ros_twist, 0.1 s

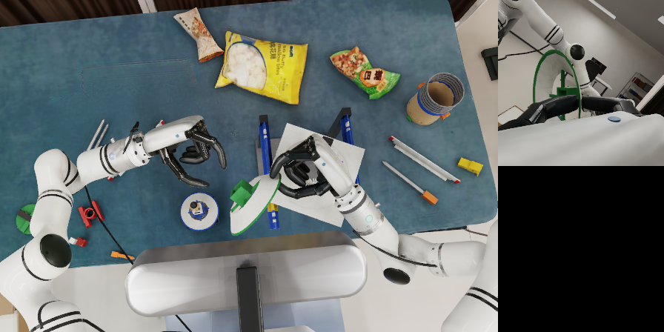R 333 -56 426, -19 98 11, 81 10 58, 1, tips 3 105 109, -12 110 142, -18 69 92, -34 75 80, -50 77 69. L 355 37 404, -83 -56 4, 50 -71 49, 39, tips -1 94 123, 17 130 147, 20 69 88, 37 74 78, 53 78 69. Camera 199 -6 1119, 22 -3 -97, -11 -99 0

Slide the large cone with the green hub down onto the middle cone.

right_twist: {linear: {x: 0.008, y: 0.029, z: -0.005}, angular: {x: 0.10, y: -0.12, z: 0.02}}
right_gripper: {position: 0.000}
right_thumb: {thumb_x: 0.000, thumb_y: 0.000, thumb_z: 0.000}
right_index: {index_x: 0.000, index_y: 0.000, index_z: 0.000}
right_middle: {middle_x: 0.000, middle_y: 0.000, middle_z: 0.000}
right_ring: {ring_x: 0.000, ring_y: 0.000, ring_z: 0.000}
right_little: {little_x: 0.000, little_y: 0.000, little_z: 0.000}
left_twist: {linear: {x: 0.000, y: 0.000, z: 0.000}, angular: {x: 0.00, y: 0.00, z: 0.00}}
left_gripper: {position: 0.045}
left_thumb: {thumb_x: 0.000, thumb_y: 0.000, thumb_z: 0.000}
left_index: {index_x: 0.000, index_y: 0.000, index_z: 0.000}
left_middle: {middle_x: 0.000, middle_y: 0.000, middle_z: 0.000}
left_ring: {ring_x: 0.000, ring_y: 0.000, ring_z: 0.000}
left_little: {little_x: 0.000, little_y: 0.000, little_z: 0.000}
